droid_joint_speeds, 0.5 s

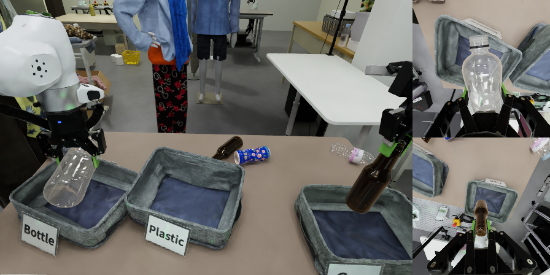R joints 8 -38 -5 -134 3 94 -8, 342 -386 289, -4 10 -99, 22 -97 -11, 31. L joints -5 -18 -3 -136 -1 113 -16, 414 325 161, -8 2 -100, 14 -99 -3, 77. Camera -46 7 580, 82 -1 -57, 0 -100 2

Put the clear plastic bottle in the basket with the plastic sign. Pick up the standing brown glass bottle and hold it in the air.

[0.00, 0.00, 0.00, 0.00, 0.00, 0.00, 0.00, 1.00, -0.19, 0.13, -0.07, 0.25, -0.03, -0.23, 0.43, 0.57]
